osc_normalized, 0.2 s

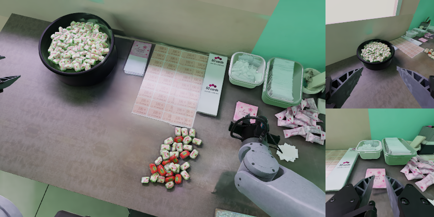R 459 -227 62, 83 -6 -56, -6 -100 1, 23. L 363 487 198, 70 -43 -57, -52 -85 0, 83. Camera 102 -29 846, 37 10 -92, 26 -97 0

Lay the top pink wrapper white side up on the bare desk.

[0.056, 0.032, -0.093, -0.007, 0.000, -0.001, 0.48, 0.000, 0.000, 0.000, 0.000, 0.000, 0.000, -1.00]
